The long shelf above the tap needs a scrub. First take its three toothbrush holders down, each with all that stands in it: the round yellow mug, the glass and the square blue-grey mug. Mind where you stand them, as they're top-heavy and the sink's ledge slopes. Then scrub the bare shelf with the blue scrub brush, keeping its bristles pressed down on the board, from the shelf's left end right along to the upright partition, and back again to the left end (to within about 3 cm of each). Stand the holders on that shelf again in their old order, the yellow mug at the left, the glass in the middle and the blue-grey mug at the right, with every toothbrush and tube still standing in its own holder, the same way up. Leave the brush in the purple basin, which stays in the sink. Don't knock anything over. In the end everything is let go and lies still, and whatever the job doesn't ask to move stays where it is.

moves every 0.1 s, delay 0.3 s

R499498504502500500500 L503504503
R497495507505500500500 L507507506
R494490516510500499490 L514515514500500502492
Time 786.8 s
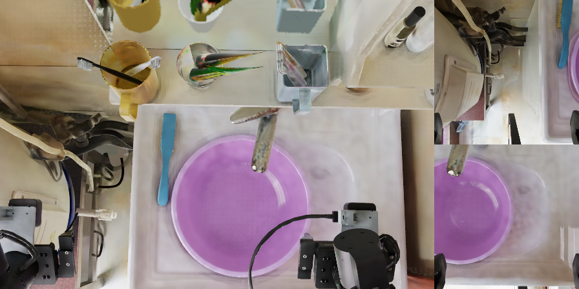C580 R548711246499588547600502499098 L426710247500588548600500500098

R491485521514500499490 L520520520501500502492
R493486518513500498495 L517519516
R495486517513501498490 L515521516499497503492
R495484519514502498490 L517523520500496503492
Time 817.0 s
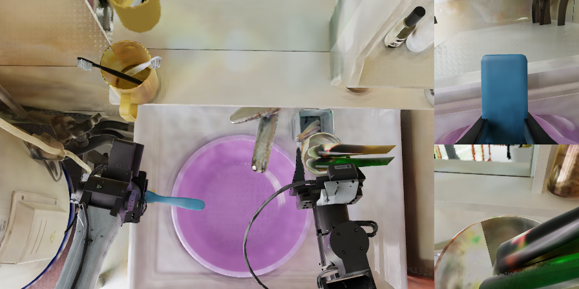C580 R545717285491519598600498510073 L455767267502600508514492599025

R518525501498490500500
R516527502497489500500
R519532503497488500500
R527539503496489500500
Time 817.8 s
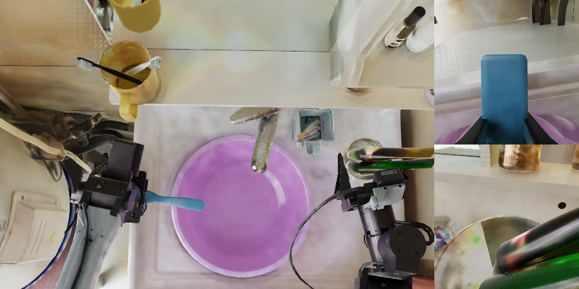C580 R565726285483515597598497518073 L455767267502600508514492599025

R519550515495490502500
R512549521496490502500
R507542523497490502500
R505536528498492502500
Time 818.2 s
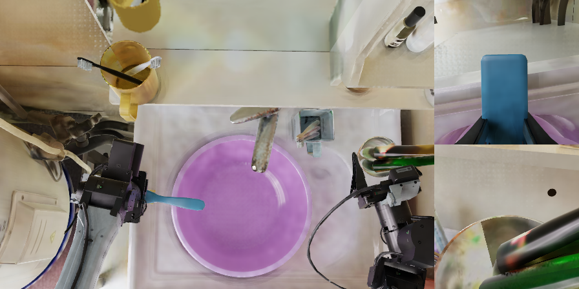C580 R573734287478514597597496523073 L455767267502600508514492599025

R504529534501493501500
R502525532501494501500
R501532531500495501500
R498532529500495501500
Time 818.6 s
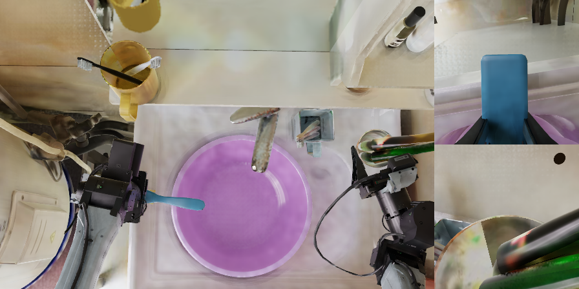C580 R575747294473516595596497528073 L455767267502600508514492599025

R496531527499495502500
R496531521498495502500
R497528517499496502500
R498526514499497502500
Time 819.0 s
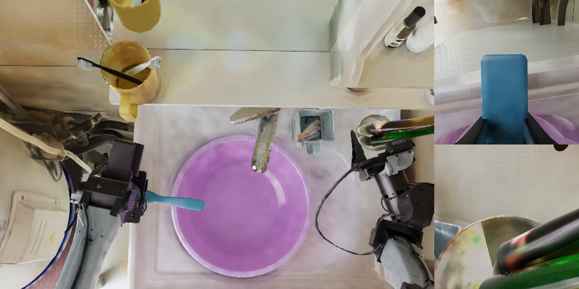C580 R577752302471513595595495529073 L455767267502600508514492599025

R497526511498497502500
R497523510498497502500
R498521509498497502500
R499520508498498502500
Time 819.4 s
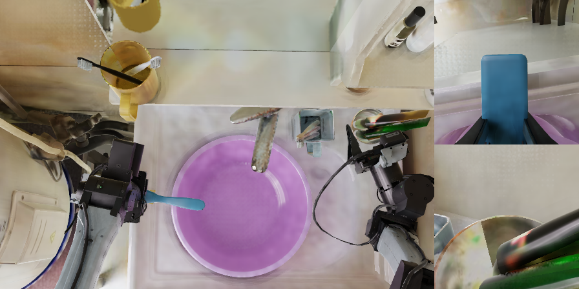C580 R576759306470513594595495531073 L455767267502600508514492599025

R499521508498498502500
R498522508498498502500
R498521507498497502500
R498518506498497502500
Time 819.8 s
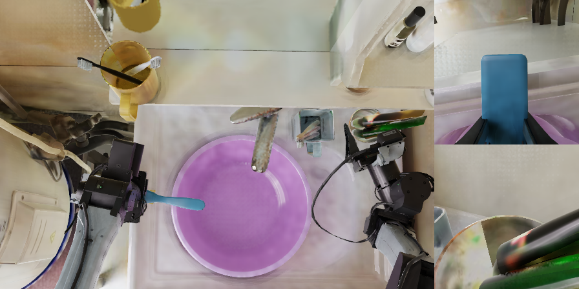C580 R576762307469513594595495532073 L455767267502600508514492599025

R499515505498498502500
R499513505
R499513505499498502500
R499512503498498502500
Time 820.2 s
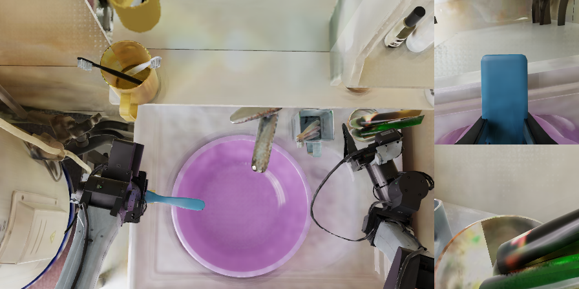C580 R575764308469513594595495532073 L455767267502600508514492599025

R498509501498498502500
R498503500
hold
hold
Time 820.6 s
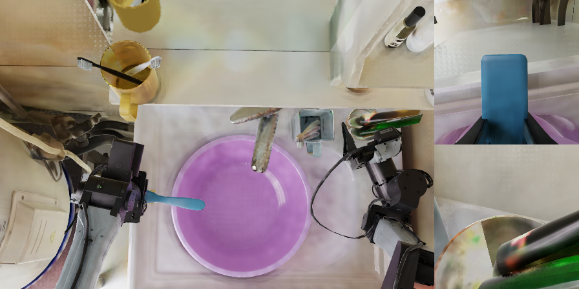C580 R576767309469514594595496532073 L455767267502600508514492599025

hold
hold
hold
hold
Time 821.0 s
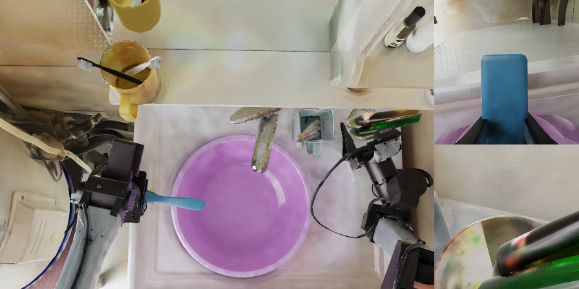C580 R575767309467514593594497534073 L455767267502600508514492599025

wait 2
R501503500
R501506501
R501509501
R501508500
R500506500
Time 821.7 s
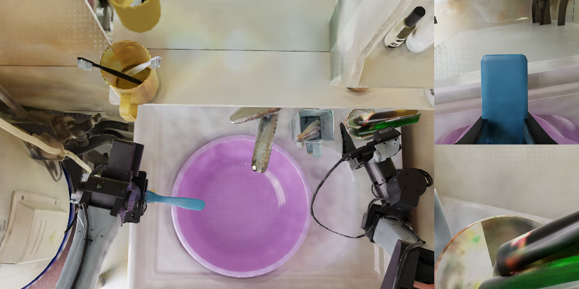C580 R575768309467514593594498534073 L455767267502600508514492599025

R500505500
R501507500
R500507500
R500507499
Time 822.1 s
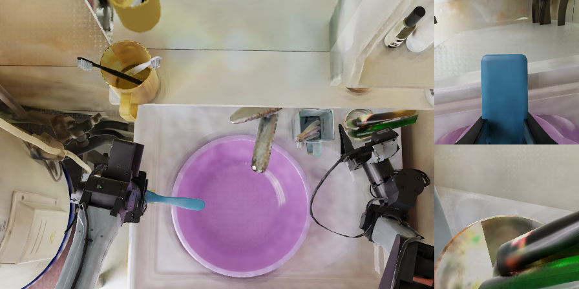C580 R575771309467515593594498534073 L455767267502600508514492599025

R500507498
R500507498499501500520
R500507498499501500520
R500507498498501500511
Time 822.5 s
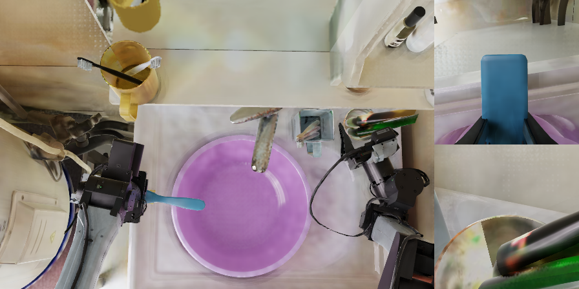C580 R575771310467513593594497534073 L455767267502600508514492599025

R500507498
R500505498
R500505498
R499505498
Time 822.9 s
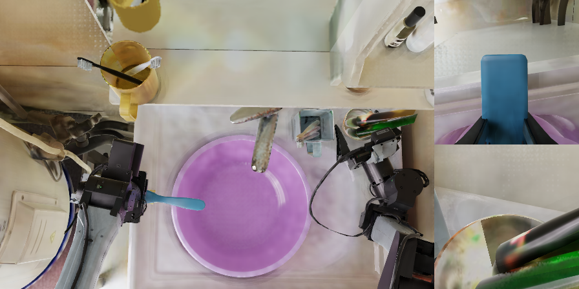C580 R575771310467513593594496534092 L455767267502600508514492599025

R499505498
R499505498
R499504498
R499504498
R499502499
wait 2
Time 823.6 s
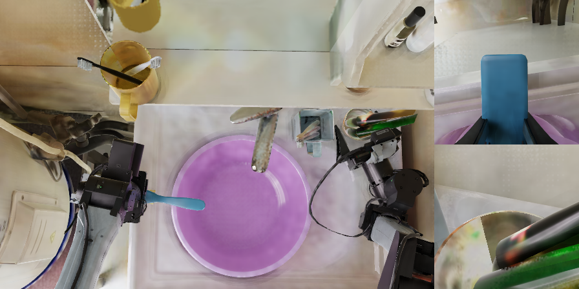C580 R575772310467513593594497534092 L455767267502600508514492599025

hold
R502498493
R504496487498500500500
R509491476497500499500
R514484466496500498500
R518480468497501498500
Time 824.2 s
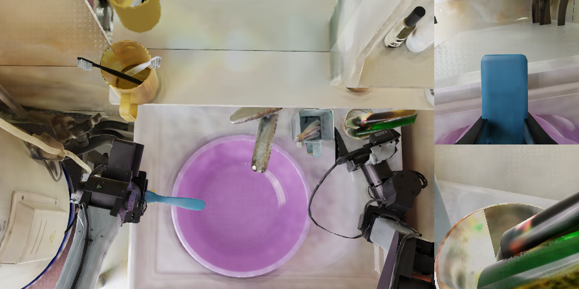C580 R574774308467515593594497534092 L455767267502600508514492599025

R515474467500501494500
R508472465502501490500
R503471468504500488500
R490464477509498483493
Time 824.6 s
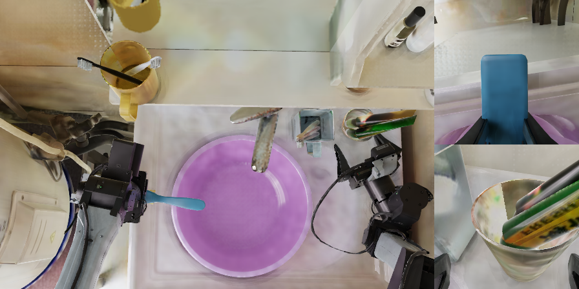C580 R575774299465523591593500536091 L455767267502600508514492599025

R481464483512497480493
R483470489511498483500
R477469491512497481495
R475468490513498479495
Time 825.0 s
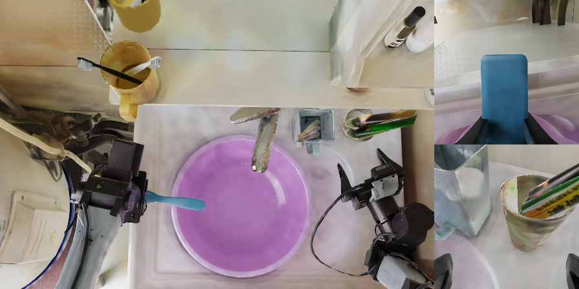C580 R575770288468527591593493535088 L455767267502600508514492599025

R480469492512498482500
R480468491513498481494
R478468489513499480494
R480470491511499483500
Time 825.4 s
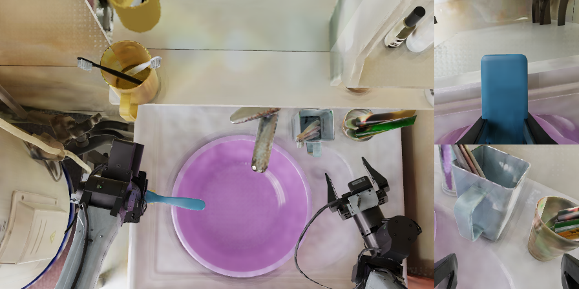C580 R566766283468527591589474539081 L455767267502600508514492599025

R479469491512499482495
R477472489512500480495
R480476490511500483500
R480477490511500482500
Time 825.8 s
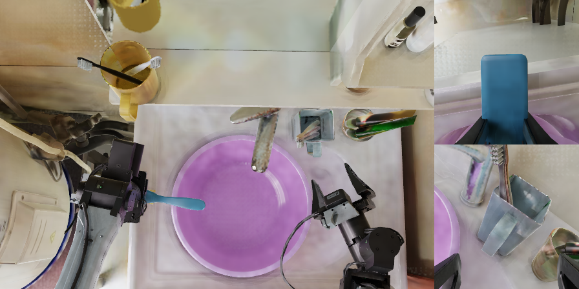C580 R557760278467523591580455540075 L455767267502600508514492599025

R477479488511501481500
R479480489511500484500
R479481489512501483492
R476485488511501482493
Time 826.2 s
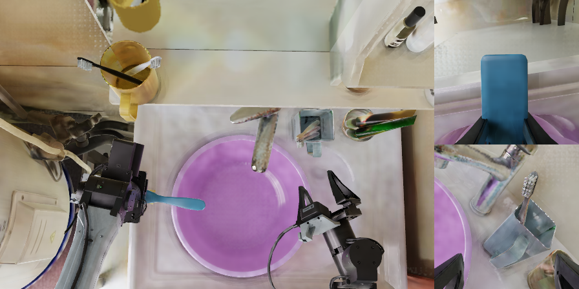C580 R546755274467521592568437539071 L455767267502600508514492599025

R478483489511501485500
R479483490512502484500
R476485489513502483500
R478486490512502485500
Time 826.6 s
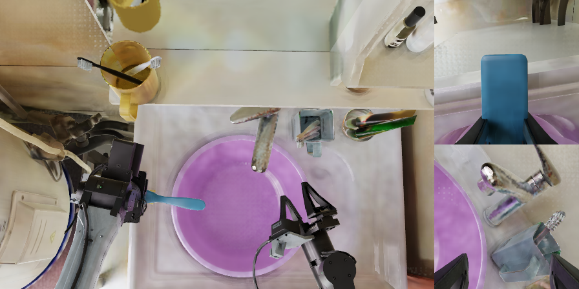C580 R535754268466521592553424537063 L455767267502600508514492599025

R478488490511502484494
R476492489511503483494
R478493490510502485500
R479496491509503484500
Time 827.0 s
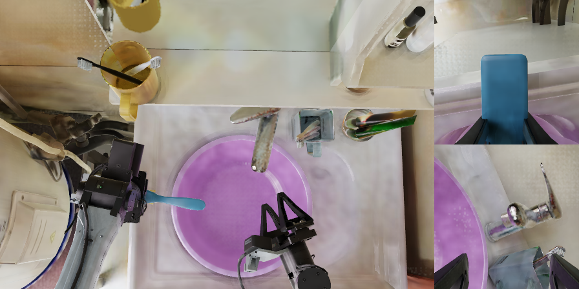C580 R525752264465517592538412530062 L455767267502600508514492599025

R476495490510503483500
R477493491509502485500
R476491492510503485493
R472486493512503485493
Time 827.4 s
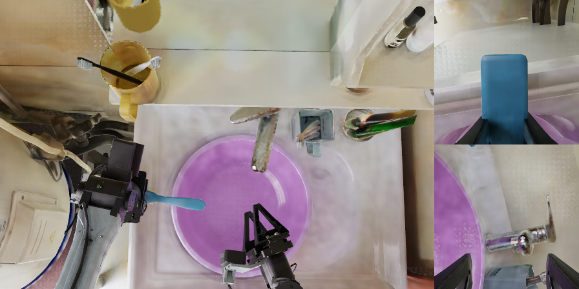C580 R514753258464514592521405523058 L455767267502600508514492599025

R473485496511502487500
R472484496511502487500
R471483496512502487500
R470484495511501489500
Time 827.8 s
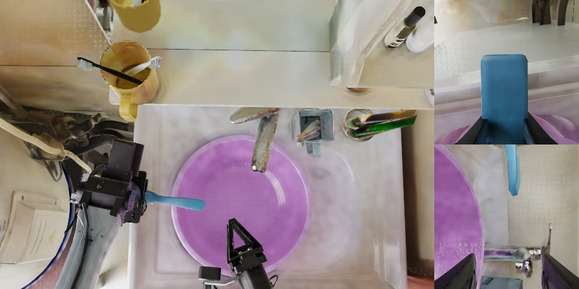C580 R505755253464515592504402517052 L455767267502600508514492599025

R475485496510502490494
R480485498509502492494
R482484499508502494500
R485485500507502496500
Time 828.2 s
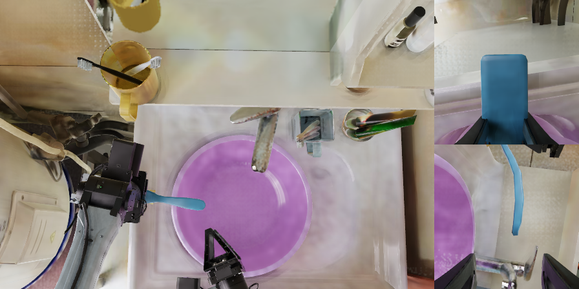C580 R494755248463512592485401507050 L455767267502600508514492599025

R486485501506502498500
R488486502505501499500
R491485503504501501500
R491485502504501502500
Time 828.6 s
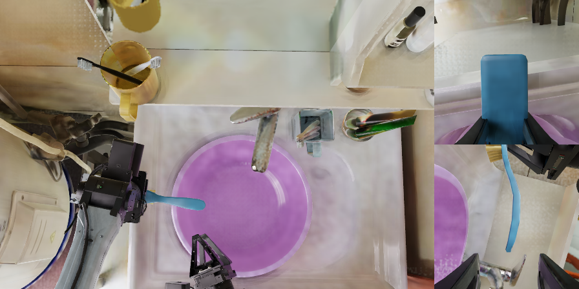C580 R489755246463511592475403502046 L455767267502600508514492599025

R489486501504501502500
R487487501504500501500
R489486502504500501500
R492485503504501503500
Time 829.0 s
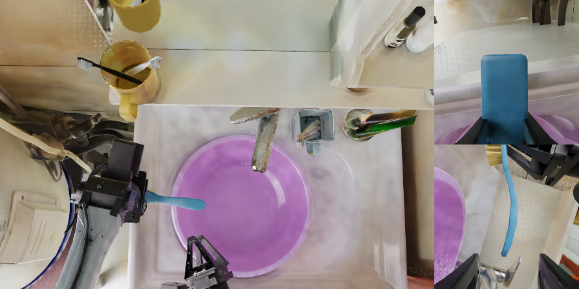C580 R487755245464510593470405499046 L455767267502600508514492599025

R493485503503501504500
R494486503502501504500
R494486504502501505500
R495486504502501505500
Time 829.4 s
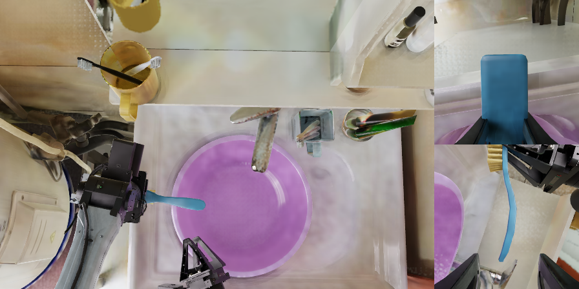C580 R485755245464510593467406497046 L455767267502600508514492599025

R495485503502500505500
R496488503502500504500
R498491502502500503500
R499492501501500503500
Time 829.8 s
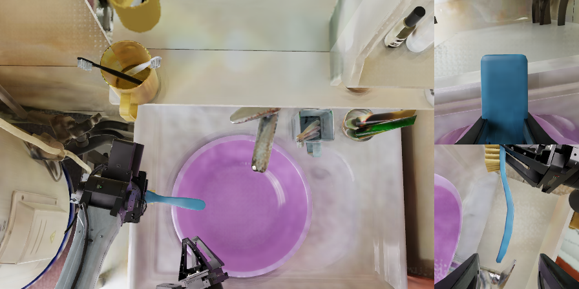C580 R484755245464510593467406497046 L455767267502600508514492599025

R500495500
R500496500
R500497500
R500497500
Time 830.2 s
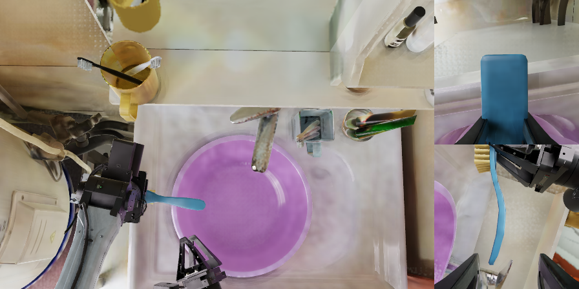C580 R483753245464508593470405496046 L455767267502600508514492599025

R500498500
hold
hold
hold
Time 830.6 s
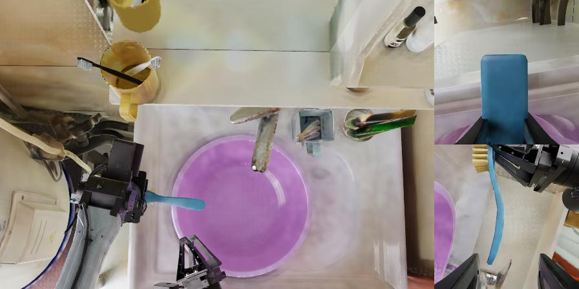C580 R483752245464507593470405496046 L455767267502600508514492599025

hold
R499501505501501502500
R497503510501501503500
R494509523502502505500
R492520532501503505500
R494523526500502502500
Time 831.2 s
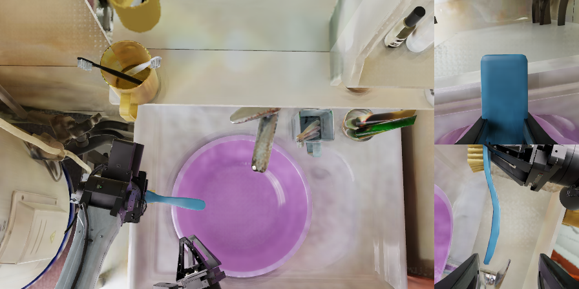C580 R483751245464506593471404495046 L455767267502600508514492599025

R492519522499499501500
R491514521499497501500
R491513523499496501500
R493515517499496500500
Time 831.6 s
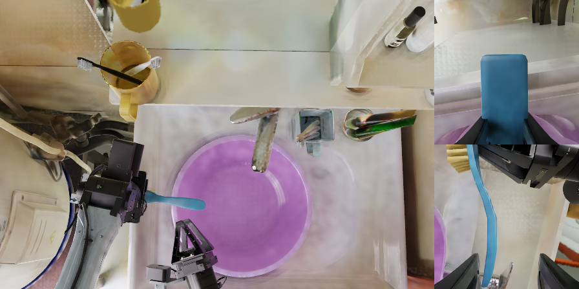C580 R481752253468500595480402493046 L455767267502600508514492599025

R493515514498495498500
R493515512498495498500
R494514512498496498500
R494516510498496497500
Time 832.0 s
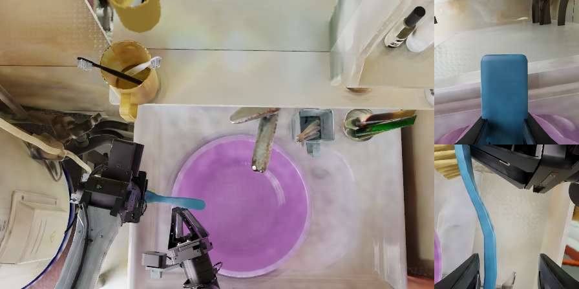C580 R478752260467498594483402493046 L455767267502600508514492599025

R495516508497496496500
R496517509497497496500
R496516509498497497500
R496515508498498498500
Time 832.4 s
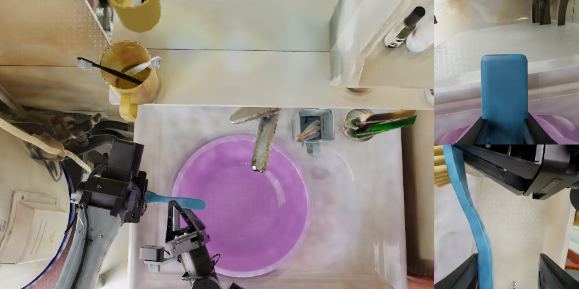C580 R477752263465498594485402492046 L455767267502600508514492599025

R498517505498498497500
R499516503498499497500
R499516503498499497483
R500516503498499497483
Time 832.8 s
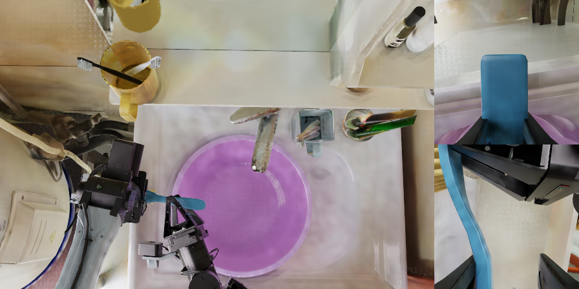C580 R476752266463498593484402492046 L455767267502600508514492599025

R499513502498499498491
R499508502
R500506501
R501505501
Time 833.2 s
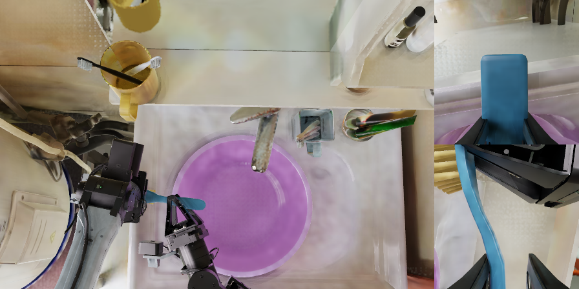C580 R475754266463500593482402493029 L455767267502600508514492599025

R501503500500500499472
R501502500500500499472
R500500499500500500491
R500499499500500500493
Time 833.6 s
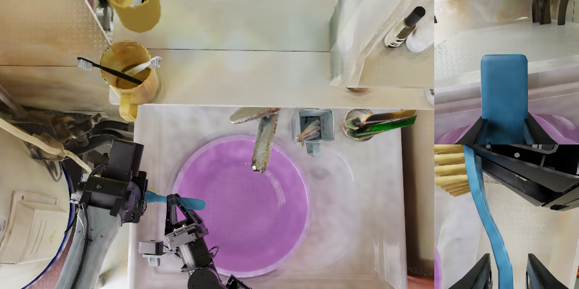C580 R475756266462501593482402494019 L455767267502600508514492599025

R500498499500500500494
R500499499500500500494
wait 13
L501500500500500500531
L500500500500500500531
R501498500 L500500500500500500524
hold
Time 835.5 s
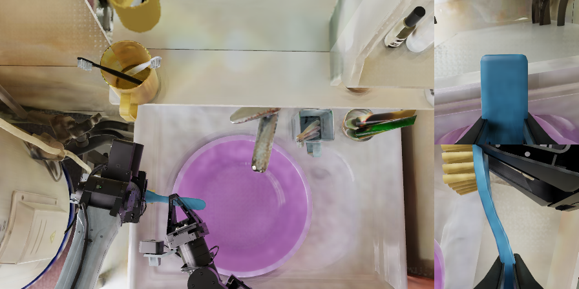C580 R475757266463502593481402494007 L455767267501600508514492599028

hold
hold
hold
L500493499
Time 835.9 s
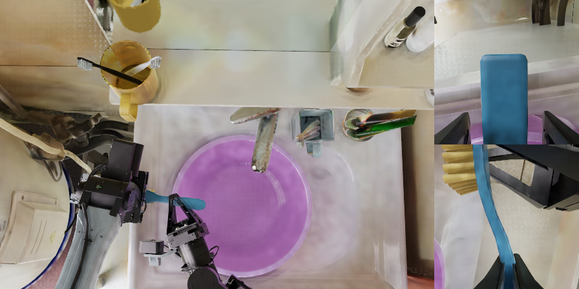C580 R475757266463502593481402494007 L455767267501600508514492599055

L500486499
L500471500
L501457504504501500500
L501453506506501500500
L502450508511507504500
L503449509514512507500
